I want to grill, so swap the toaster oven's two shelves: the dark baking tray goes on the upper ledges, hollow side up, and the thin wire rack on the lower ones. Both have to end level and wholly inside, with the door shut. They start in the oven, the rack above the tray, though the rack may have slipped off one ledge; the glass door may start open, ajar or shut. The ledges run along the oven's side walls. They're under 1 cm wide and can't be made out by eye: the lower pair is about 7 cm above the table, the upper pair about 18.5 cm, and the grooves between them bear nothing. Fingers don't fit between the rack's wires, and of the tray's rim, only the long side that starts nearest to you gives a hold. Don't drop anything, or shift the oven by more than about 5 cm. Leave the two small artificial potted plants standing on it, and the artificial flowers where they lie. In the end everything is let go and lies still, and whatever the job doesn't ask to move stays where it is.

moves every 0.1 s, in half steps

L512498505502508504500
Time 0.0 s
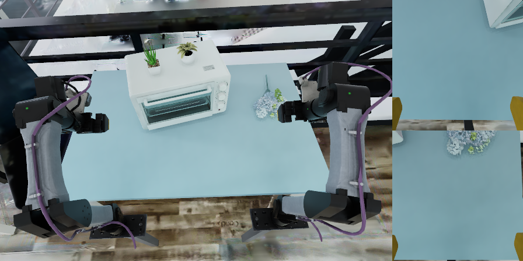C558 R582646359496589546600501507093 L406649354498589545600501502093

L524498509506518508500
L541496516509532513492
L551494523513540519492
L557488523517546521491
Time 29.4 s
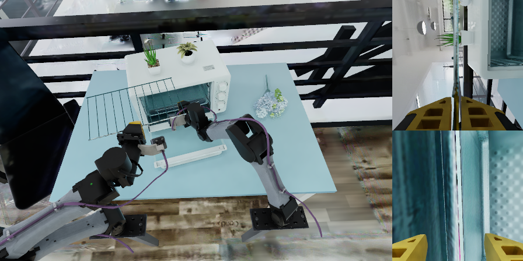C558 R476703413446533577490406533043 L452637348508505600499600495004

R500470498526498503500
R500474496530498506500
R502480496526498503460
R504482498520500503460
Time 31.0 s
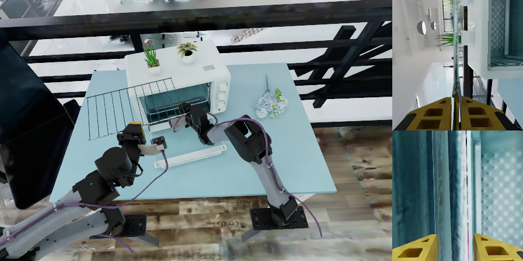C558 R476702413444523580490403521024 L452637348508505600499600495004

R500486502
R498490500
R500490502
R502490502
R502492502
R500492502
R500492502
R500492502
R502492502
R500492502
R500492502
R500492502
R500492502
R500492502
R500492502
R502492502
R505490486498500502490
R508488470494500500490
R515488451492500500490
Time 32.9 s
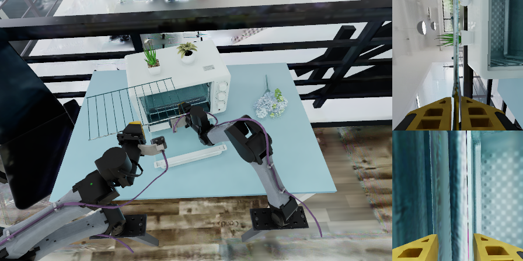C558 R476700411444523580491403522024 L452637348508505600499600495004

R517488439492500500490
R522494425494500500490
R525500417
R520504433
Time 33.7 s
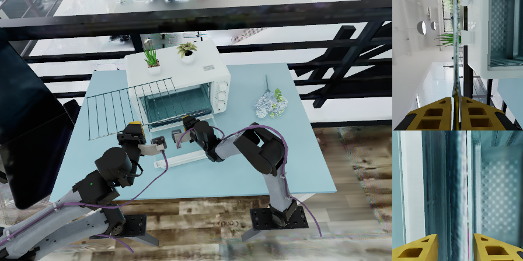C558 R482698389445526579489403524024 L452637348508505600499600495004

R522494427502500504490
R520498433
R520500429
R520498425
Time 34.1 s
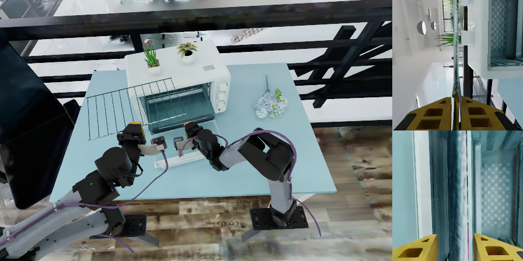C558 R485696381445524580490403522024 L452637348508505600499600495004

R520502431
R520502427
R522504423
R520510431
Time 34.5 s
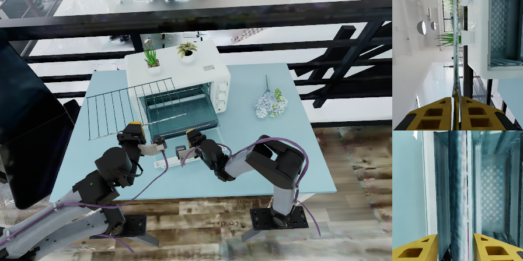C558 R488694368445522580491403521024 L452637348508505600499600495004

R522510425
R522510423
R522514431
R520506435
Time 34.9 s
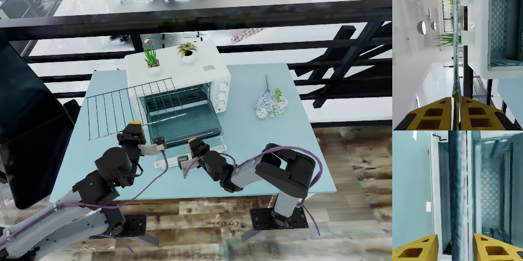C558 R490692357444521580492402520024 L452637348508505600499600495004

R521500439496498496490
R521482445496494494490
R517472453494490492490
R514458467491484487490
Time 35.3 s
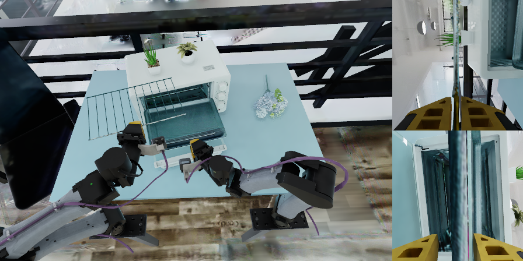C558 R492679351442513580500401516024 L452637348508505600499600495004

R512454473487480485490
R499448478485472485490
R483438483483464487490
R479474489483470485490
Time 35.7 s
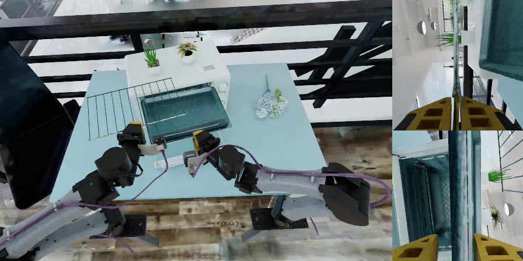C558 R495661349437510577504401515024 L452637348508505600499600495004

R477518487483474481490
R475556483483478477490
R477568485483482477490
R481556489485486481490
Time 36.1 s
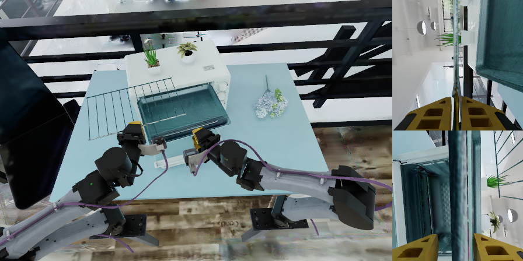C558 R495660348434514574500402518024 L452637348508505600499600495004

R482546491487486485490
R482540491489488487490
R486528493492492492490
R490512495496494496490
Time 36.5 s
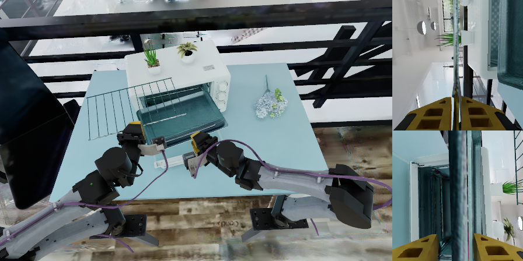C558 R493666347432522569492403523024 L452637348508505600499600495004

R494498500
R496488502
R498486504
R500488504
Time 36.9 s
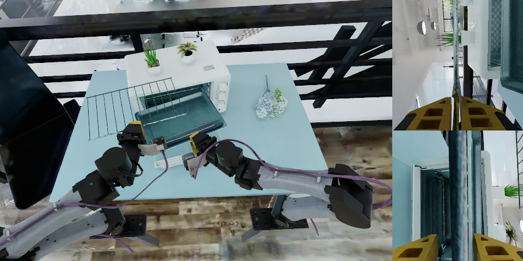C558 R493666347430523568492403524024 L452637348508505600499600495004

R502494504
R502496502
R502496502
R502496502
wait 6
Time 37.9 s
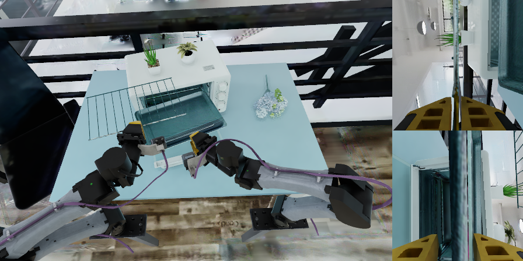C558 R493665347430522568493403523024 L452637348508505600499600495004

hold
hold
hold
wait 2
R497502512
